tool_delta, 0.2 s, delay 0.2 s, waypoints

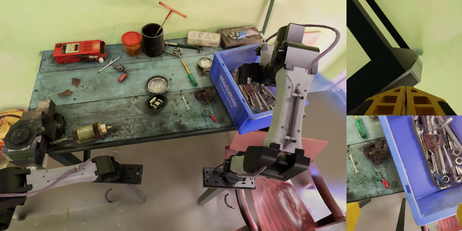R 292 540 446, 1 88 47, 100 1 -5, 94. L -633 869 173, -25 38 89, -81 -58 3, 0. Camera 846, 1 87 49, 100 -1 0

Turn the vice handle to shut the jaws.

R500500500500500500500 L425568468492495501500
